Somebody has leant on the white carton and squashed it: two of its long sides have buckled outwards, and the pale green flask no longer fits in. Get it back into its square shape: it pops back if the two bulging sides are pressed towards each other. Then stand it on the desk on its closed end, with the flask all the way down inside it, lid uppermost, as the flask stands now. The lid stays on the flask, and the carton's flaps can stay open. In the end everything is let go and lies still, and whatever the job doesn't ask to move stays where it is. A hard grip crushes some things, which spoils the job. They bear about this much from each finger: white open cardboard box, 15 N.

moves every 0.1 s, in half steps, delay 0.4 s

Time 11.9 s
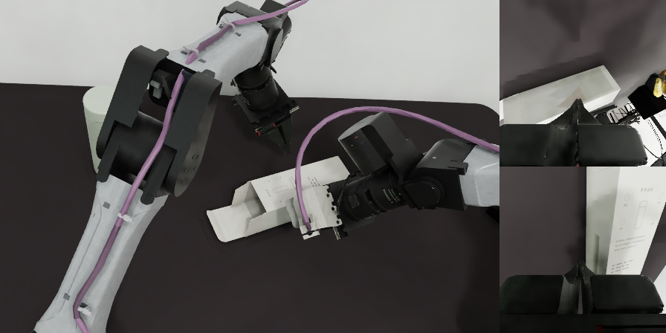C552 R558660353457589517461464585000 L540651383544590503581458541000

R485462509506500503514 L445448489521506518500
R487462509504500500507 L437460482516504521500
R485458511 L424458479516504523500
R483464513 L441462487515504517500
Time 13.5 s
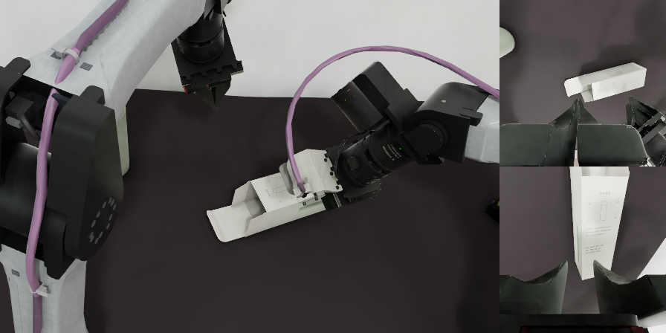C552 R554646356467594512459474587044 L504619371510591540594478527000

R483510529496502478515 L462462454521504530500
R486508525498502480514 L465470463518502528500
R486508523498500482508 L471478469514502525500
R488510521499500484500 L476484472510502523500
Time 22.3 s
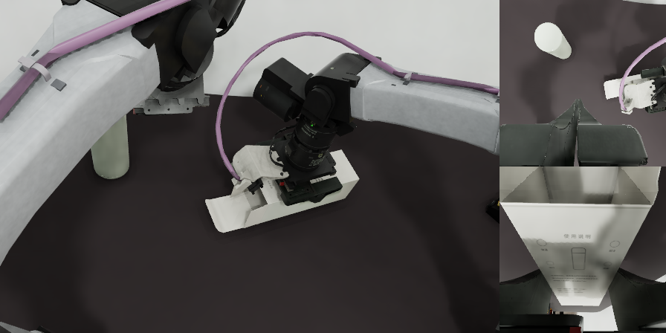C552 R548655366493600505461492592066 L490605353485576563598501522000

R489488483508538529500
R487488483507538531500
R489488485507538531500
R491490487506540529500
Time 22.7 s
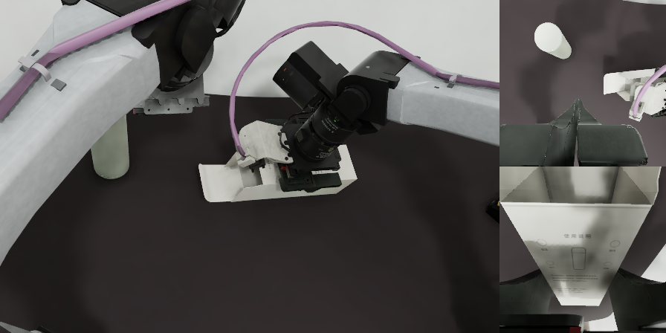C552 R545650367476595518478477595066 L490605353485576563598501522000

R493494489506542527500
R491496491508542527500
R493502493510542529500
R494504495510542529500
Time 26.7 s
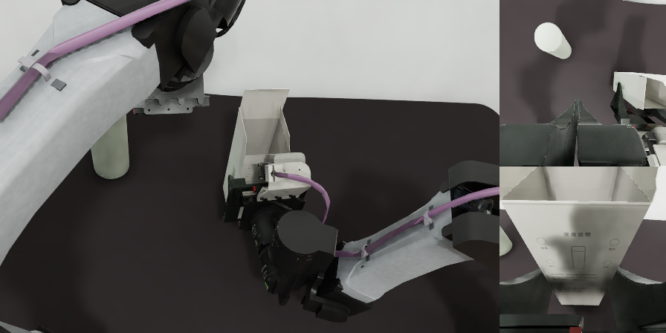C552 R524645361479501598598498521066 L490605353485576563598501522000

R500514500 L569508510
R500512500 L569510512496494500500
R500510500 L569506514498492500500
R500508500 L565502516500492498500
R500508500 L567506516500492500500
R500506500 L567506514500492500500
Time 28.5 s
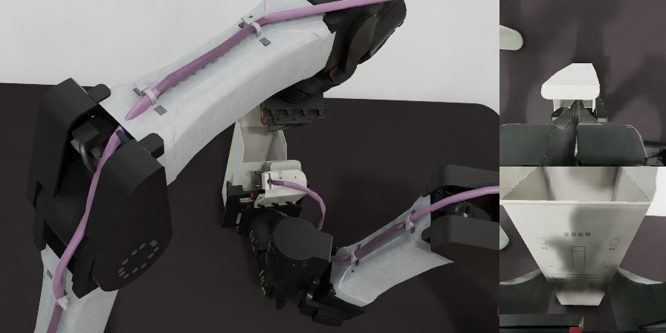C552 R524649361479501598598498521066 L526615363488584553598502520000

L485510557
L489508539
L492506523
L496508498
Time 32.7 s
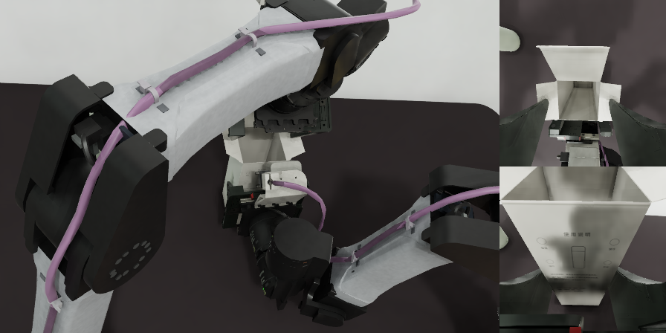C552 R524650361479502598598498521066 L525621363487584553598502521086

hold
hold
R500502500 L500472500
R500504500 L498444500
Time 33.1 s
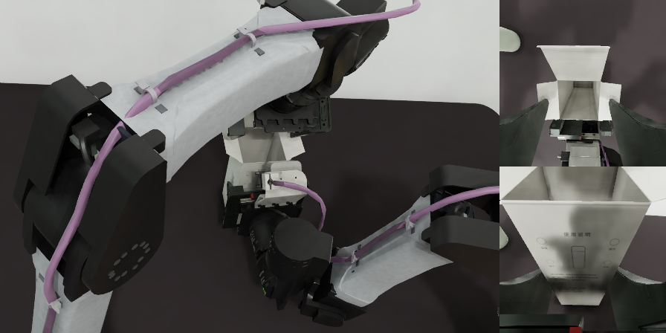C552 R524650361479502598598498521066 L524621363487584553598502520086

R500504500500500500514 L486432505507506495500
R500506500500500500507 L475444514515514493500
R500506500500500500517 L445474509516524495500
R502508500500500498511 L417488503520530500500
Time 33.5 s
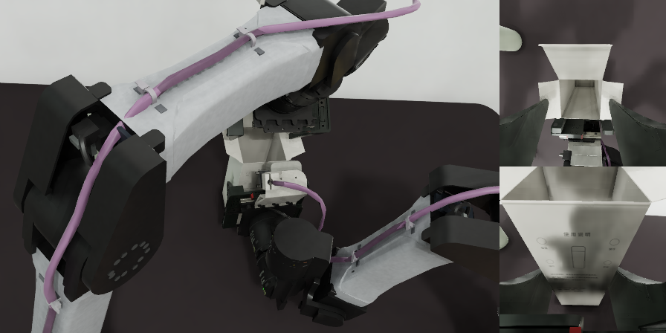C552 R524649361479501598598498521066 L523618361486584552598504520086

R502506500500500498508 L432496496512526503500
L434504494511530507500
L436514500514536505500
L444520497505530507500
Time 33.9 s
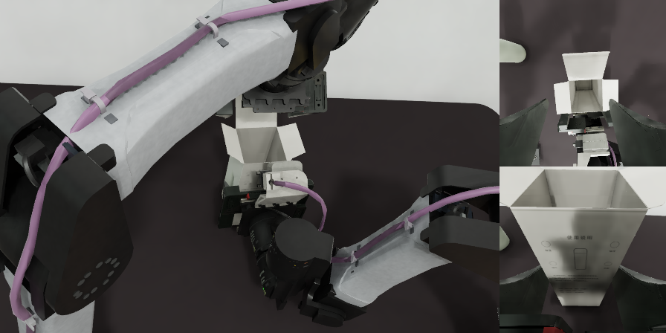C552 R524650361479501598598499521086 L517611364497577564599494512086

R507500470 L442514497510532505500
R513498441500498500500 L445514505514538501500
R511496445 L452520500508532503500
R513484443500498502500 L454518502510536503500
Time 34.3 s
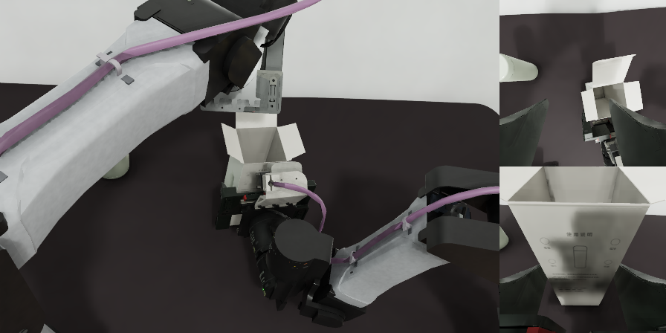C552 R524650361479501598598499521087 L505610364505570571600494500086

R519474443 L453520508514540499500
R517468449501502508500 L457522504510534499500
R520452460501492512500 L459522504510540499500
R531444473499486510500 L457522508514544497500
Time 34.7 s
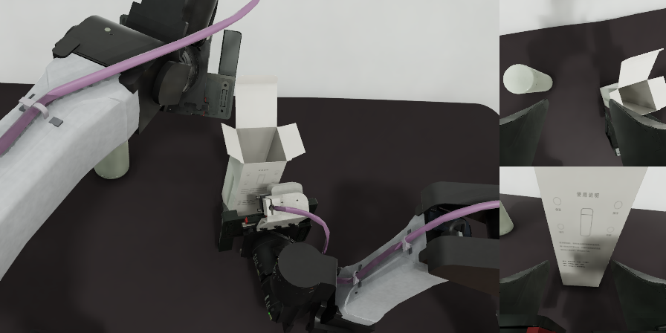C552 R526653353475503597597495525087 L495610365514562577599494487086

R526444480499484510500 L463522507512538497500
R521438488499474512500 L467522505514542495500
R527440494497462510500 L463518509519546494500
R520444496497464510500 L465518507514540495500
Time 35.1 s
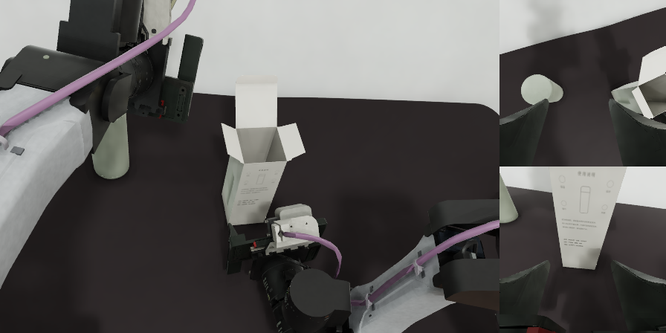C552 R531652346472503596596493528087 L482613368523554581597495476086

R518438500497462512500 L469524507515544493500
R522442500497456508500 L463530513517548493500
R520448502497462508500 L465532511513540493500
R518438498497456512500 L493526505507534493500
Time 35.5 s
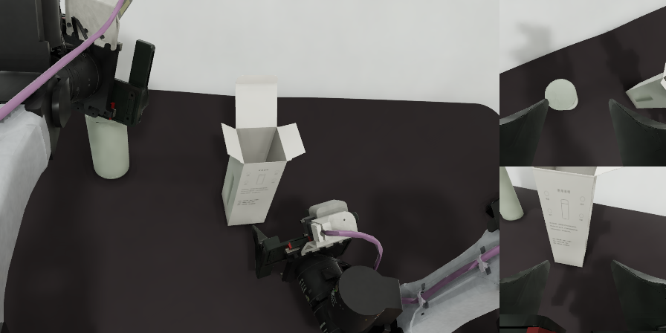C552 R538645344459503591591494541087 L471614369534545583593498463086

R525438494497448508500 L514512501505526492500
R537428495497442510500 L514508501501516492500
R531416489499436514500 L508512503499510494500
R524424480499434512500 L504514502497508494500
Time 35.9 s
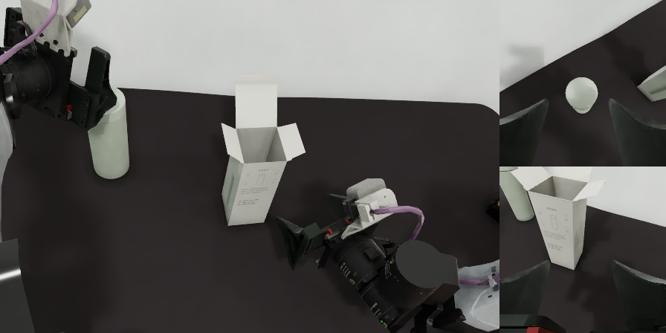C552 R544639345445506583583494556087 L463617371546539580587500450086

R517434471501436510500 L502514504497506494500
R507444466501440508500 L502512502497504494500
R493452465503454508500 L502506502
R491448469505460508500
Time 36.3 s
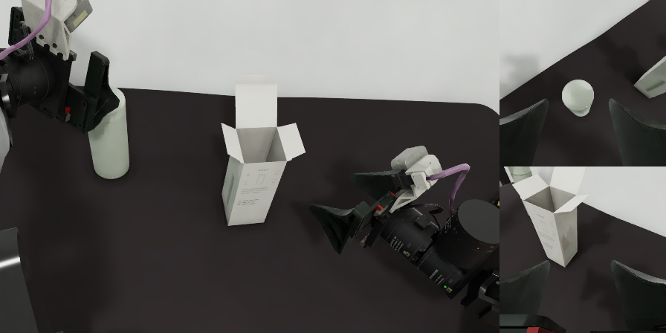C552 R555630350429508570570498571087 L465617371551537578584501445086

R498442480507466509500
R505438488507472509500
R503436488509474511500
R501440486509476509500
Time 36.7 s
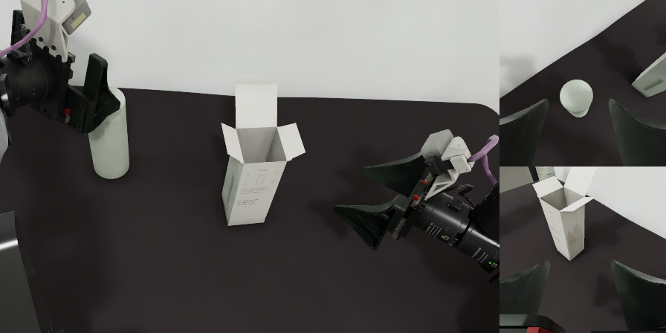C552 R558629347416511554554501584087 L465618371553536577582499443086

R503446488507478507500
R505446490507480507500
R505444492509482507500
R501450492509486507500
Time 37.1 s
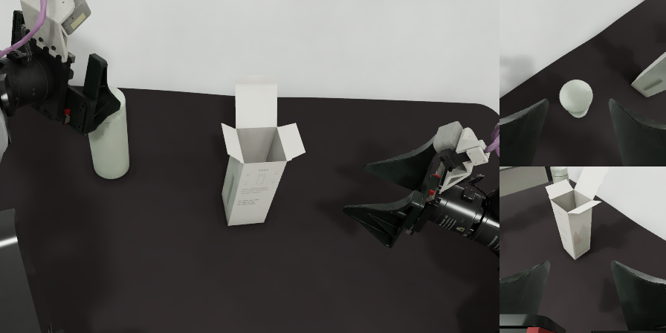C552 R560626347411510545546503589087 L465618371553536577582499443086

R499456492509490507500
R499460494509492507500
R500460498510496505500
R500462500508498505500
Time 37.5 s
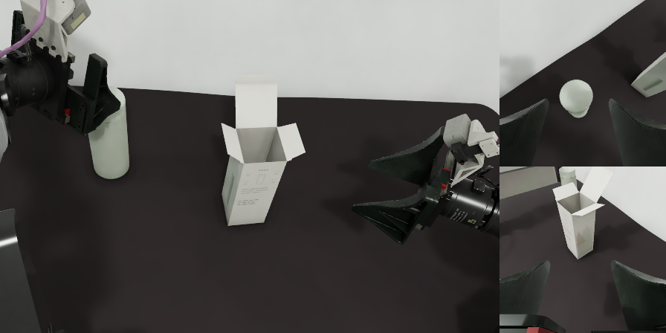C552 R561624346408509539540504592087 L465618371553536577582498443086

R500460502510498505500
R500466502508498505500
R500482500
R500494500
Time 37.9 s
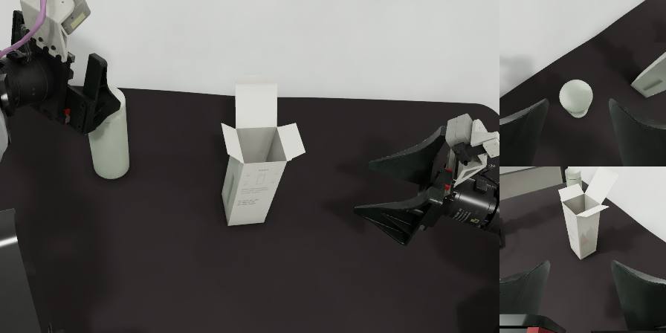C552 R561623345407509537537503593087 L465618371553536577582498443086

hold
hold
hold
hold
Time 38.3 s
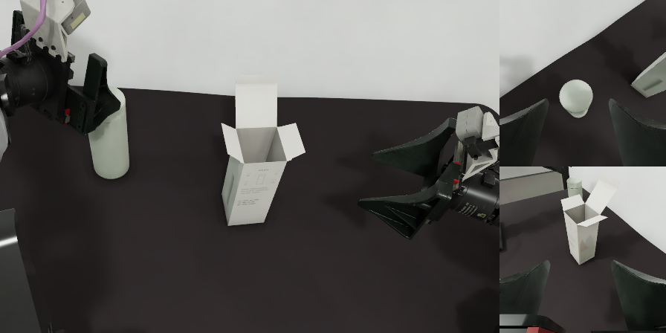C552 R560619346407505536536501593087 L465618371553536577582498443086

hold
L503520512
L504534522
L510548523
L513542517494500499500
L519530514
L519522512
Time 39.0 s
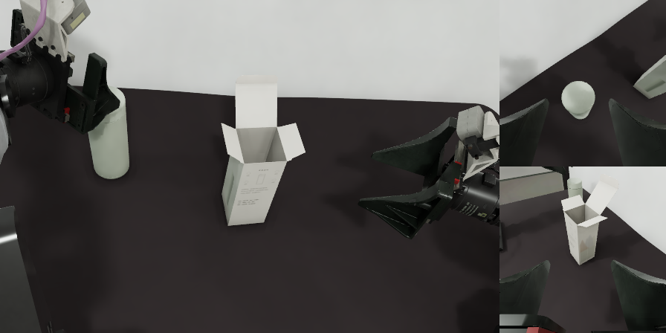C552 R561619346407505536536501593087 L464620373552535578583500444086

L519520510
L519520508
L519518508
L517518508
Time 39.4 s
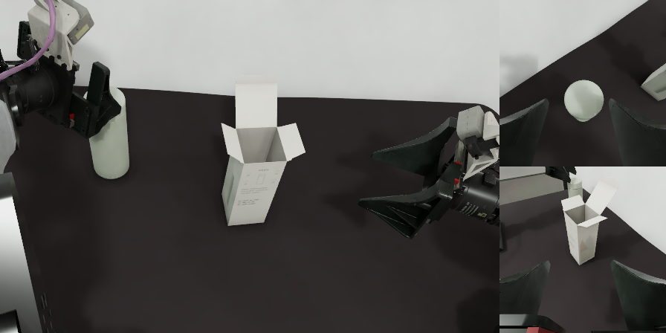C552 R561619346407505536536501593087 L464626376551536578584500445086

L517518508
L518516506
L518510504
L516504501
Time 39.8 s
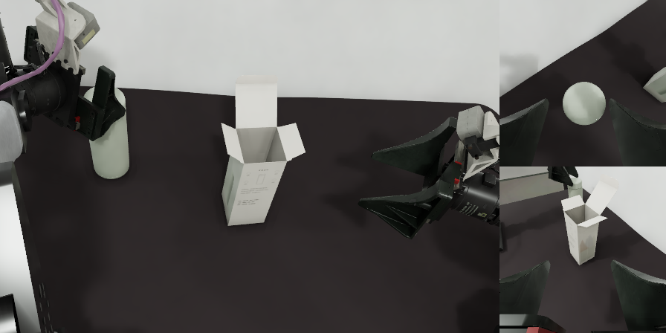C552 R561619346407505536536501593087 L465628377551536578584500445086

L514502501
L514502499
L514502499
L510502499
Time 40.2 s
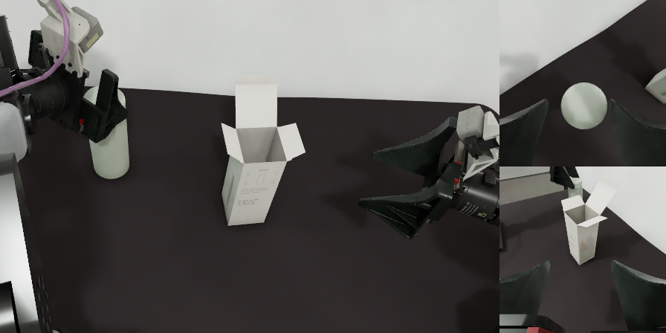C552 R561619346407505536536501593087 L466630378551537578584499445086

L504500500
hold
hold
L502500500500500500460
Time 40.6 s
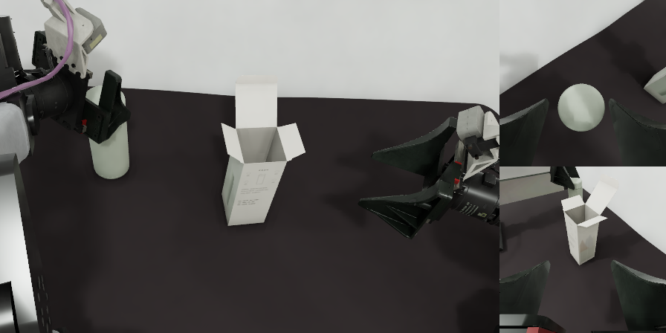C552 R561619346407505536536501593087 L467630378552537577583499444086

L502500500500500500460
L500500500500500500460
L500500500500500500460
L500500500500500500460
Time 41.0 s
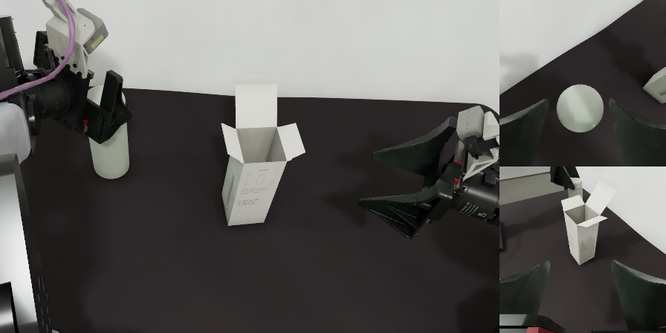C552 R561619346407505536536501593087 L468630378552537577583499444069

L500500500500500500460
L500452498
L502404498
L513360491504508500490
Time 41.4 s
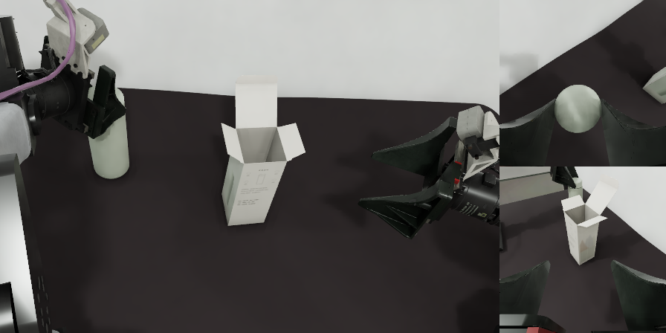C552 R561619346407505536536501593087 L468630378552537577583499444059

L523320492516516503490
L520338498528516506490
L531332491532522507490
L540336473524526504490
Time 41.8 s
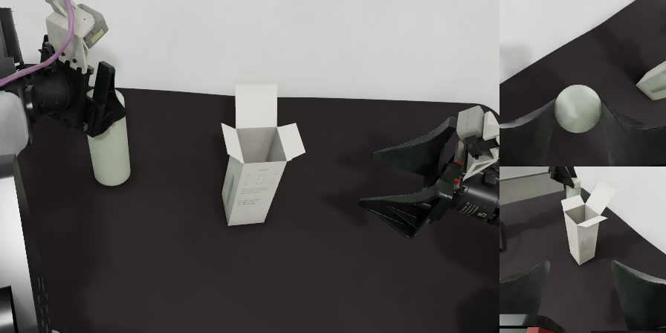C552 R561619346407505536536501593087 L468628375553544572583489445059

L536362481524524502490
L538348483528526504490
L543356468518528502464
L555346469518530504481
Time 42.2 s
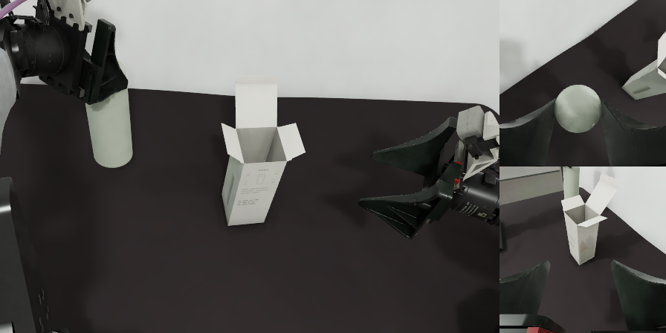C552 R561619346407505536536501593087 L471610373557544569580489441059

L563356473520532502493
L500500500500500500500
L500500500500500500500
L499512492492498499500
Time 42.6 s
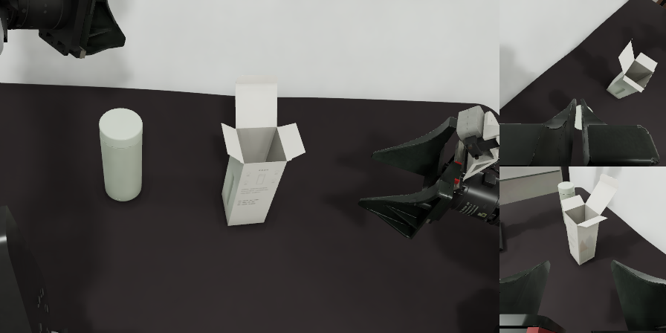C552 R561619346407505536536501593087 L477588370565540565573493432000

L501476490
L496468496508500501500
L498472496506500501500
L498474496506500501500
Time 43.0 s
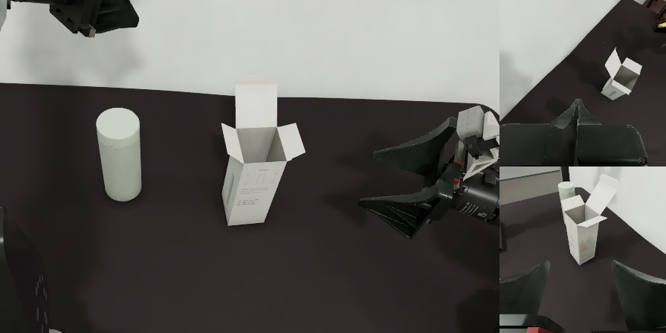C552 R561619346407505536536501593087 L480587369568542561569491429000

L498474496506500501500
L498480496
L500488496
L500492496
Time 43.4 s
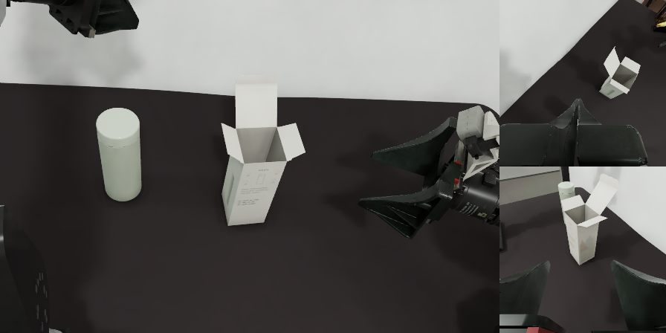C552 R561619346407505536536501593087 L480585369568541561570492429000

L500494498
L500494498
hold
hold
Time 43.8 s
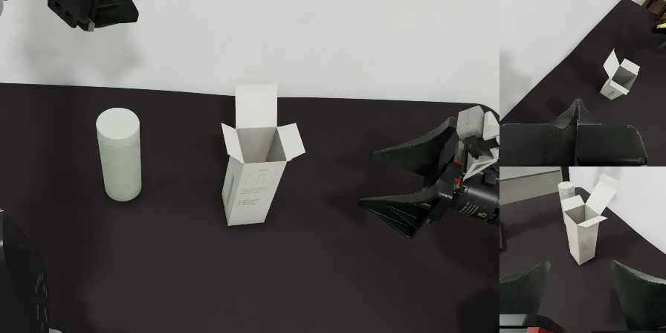C552 R561619346407505536536501593087 L480584369567541562570493428000

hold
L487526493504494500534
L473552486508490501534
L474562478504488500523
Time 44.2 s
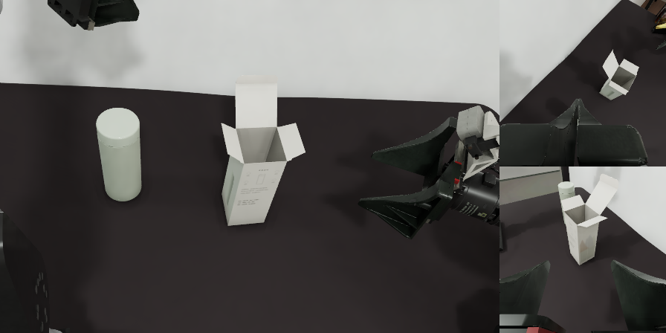C552 R561619346407505536536501593087 L481583369568540562569493428000

L474568474502488500535
L472574475506486501534
L476568476504488500519
L480574476500490498520
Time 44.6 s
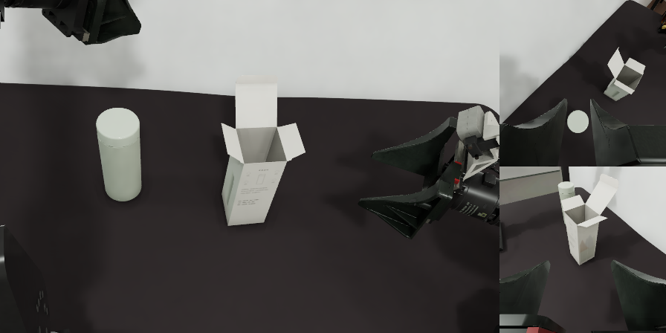C552 R561619346407505536536501593087 L477588368565538566572497431033

L481572482500492498520
L484574480498492498511
L491554485498494498500
L495544488
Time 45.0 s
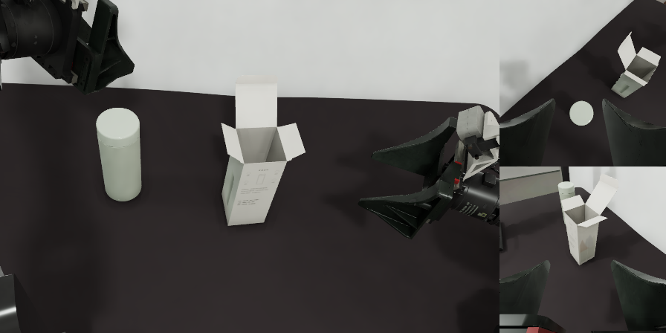C552 R561619346407505536536501593087 L473597365560535572576502435075

L497540490
L497544490
L499544492
L499538492
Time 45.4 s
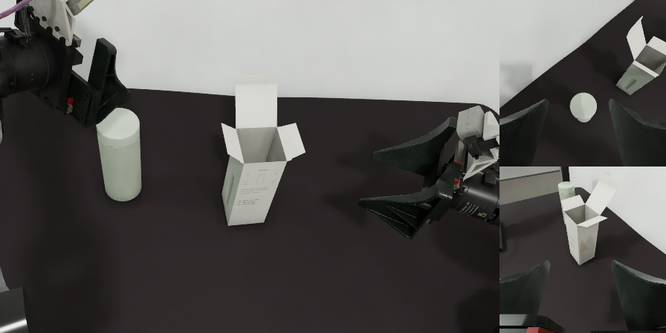C552 R561619346407505536536501593087 L471605364558534574578502437086

L499534492
L497532492
L497532492
L499532492
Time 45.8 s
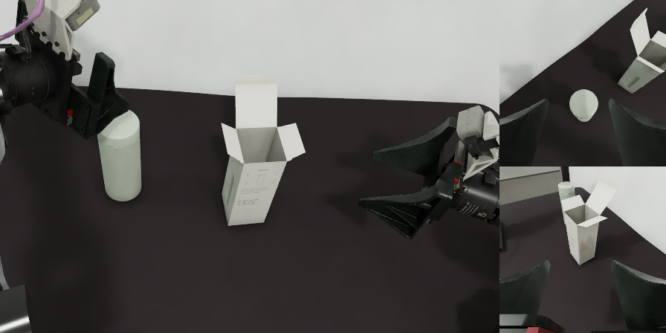C552 R561619346407505536536501593087 L470610363558534574578501438086

L501526492
L501520492
L501518492
L501516492
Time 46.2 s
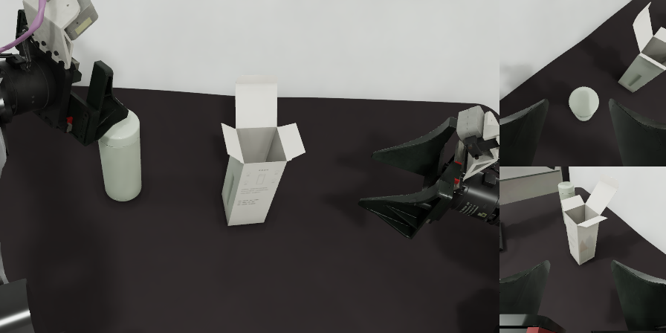C552 R561619346407505536536501593087 L470613363558534574578501438086

L501516492
L499516494
L498512496
L500508498
L500504498
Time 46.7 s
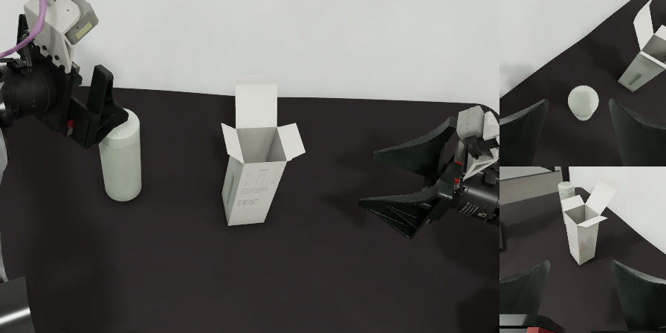C552 R561619346407505536536501593087 L470614363558534574578500438086

hold
hold
hold
L507520511
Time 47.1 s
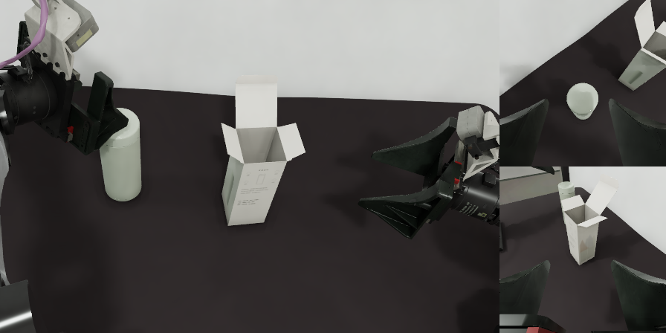C552 R561619346407505536536501593087 L470615362558534574578501438086

L514534519
L518546520
L519544516490500495500
L515544515488498495500
L513540515488498495500
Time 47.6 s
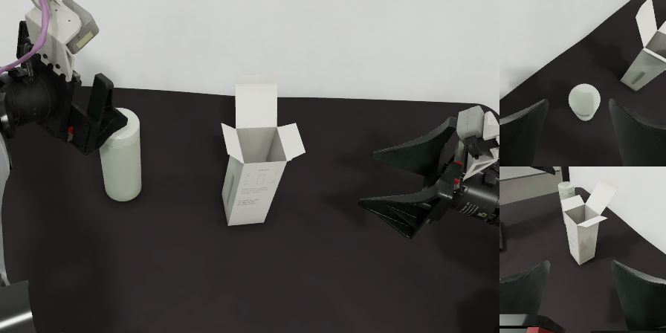C552 R561619346407505536536501593087 L470616363557532575578505438086

L513538513488498495500
L513536513488496497500
L513536513488496497500
L511534513490498497500
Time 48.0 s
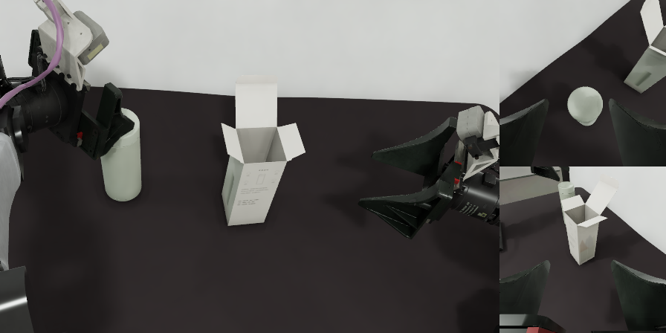C552 R561619346407505536536501593087 L472620365558532575578505437086

L509536513490498497500
L509532509488498497500
L509526507490498497500
L507520507490498497500
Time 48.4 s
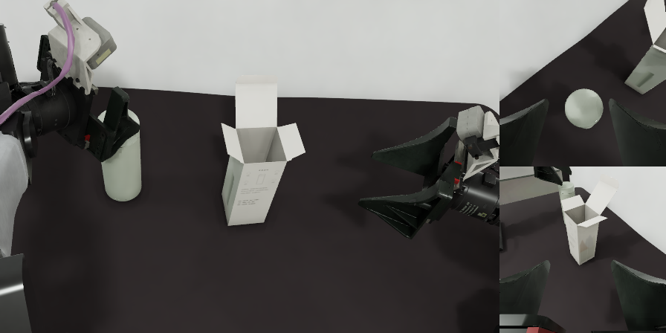C552 R561619346407505536536501593087 L473623367558532575578505437086

L506520505490498497500
L506518505490498497500
L506518505490498497500
L504514504492498497500
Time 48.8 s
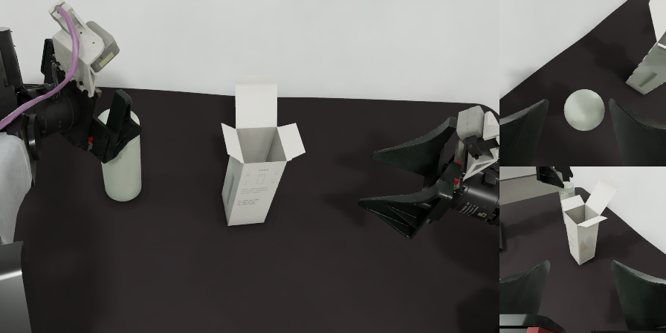C552 R561619346407505536536501593087 L473625368558532575578505437086

L502508502
hold
hold
hold
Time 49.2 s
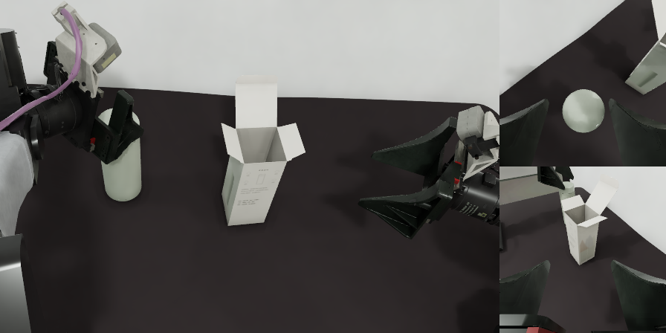C552 R561619346407505536536501593087 L474627368558534574578502438086

L498474496
L495450492
L491418493508500503500
L486388499518500506500
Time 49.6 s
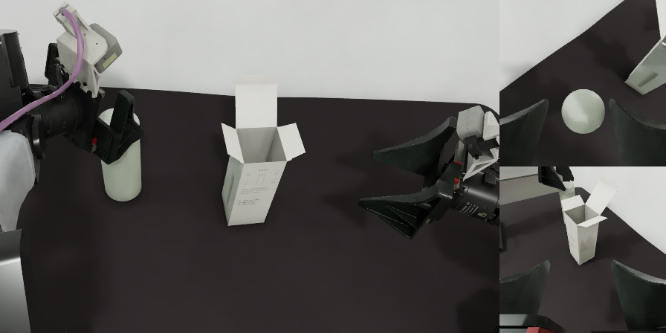C552 R561619346407505536536501593087 L474627368558535574579501438086

L488406499520502506500
L488430503520502506500
L490456501516502503500
L492464501512502503500
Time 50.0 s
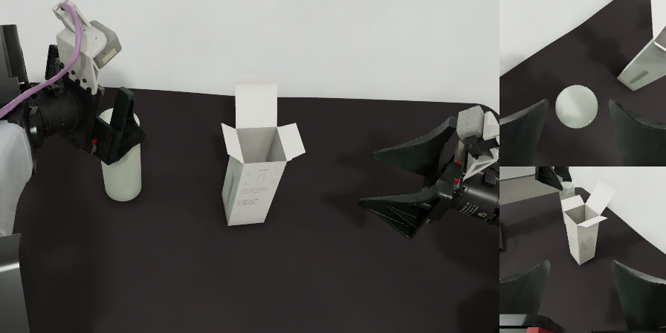C552 R561619346407505536536501593087 L475624365559539571579494438086

L492464501512502503500
L492462501514502503500
L496466502512502503500
L498476500510502503500
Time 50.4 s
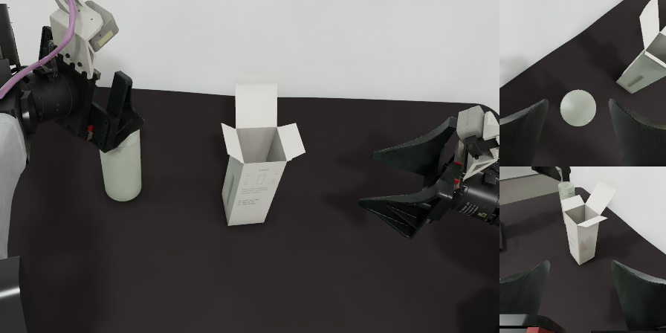C552 R561619346407505536536501593087 L474619366558538572579496438086

L500486500
L498496500
hold
hold
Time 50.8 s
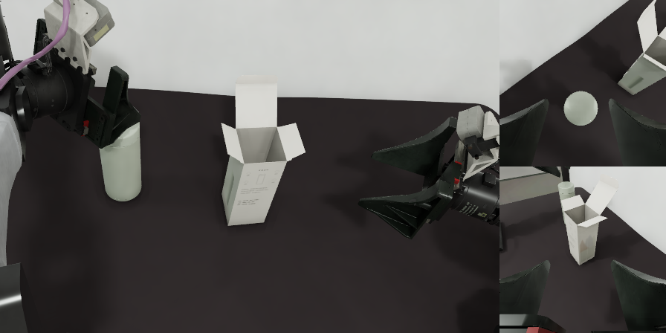C552 R561619346407505536536501593087 L473615366558535573578500438086

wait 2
L494500495
L491500491
L489500487
L491504483
L494506481
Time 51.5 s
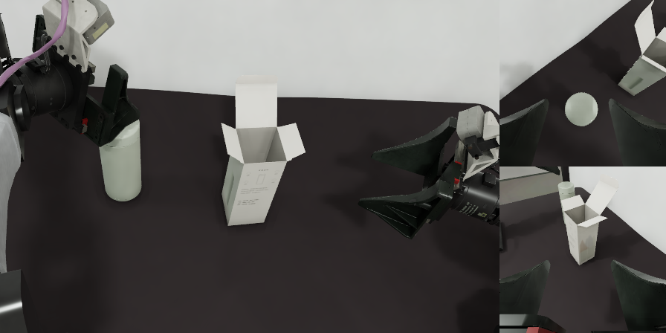C552 R561619346407505536536501593087 L473615366558534574578501438086

L494506481
L495506484
L499508490
L503508494
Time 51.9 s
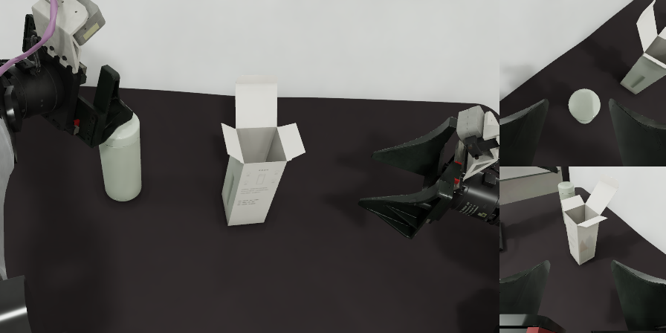C552 R561619346407505536536501593087 L471614364557534575579502439086

L505508494
L505508494
L505508494
L502508496
